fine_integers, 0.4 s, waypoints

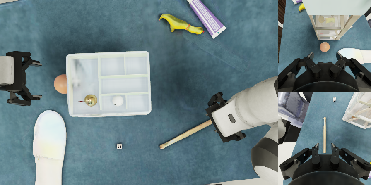R 350 -216 119, -15 22 -96, 93 36 -6, 44. L 517 280 128, -3 -45 -89, -100 6 1, 85. Camera 375 2 998, 9 -1 -100, -10 -99 0
35009,-21572,11926,-16384,-23787,-1480,4408,51651,27975,12761,18939,-20125,4430,8476

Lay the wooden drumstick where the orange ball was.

34942,-21407,11990,-16354,-23753,-1586,4423,51659,27981,12756,18940,-20127,4428,8492
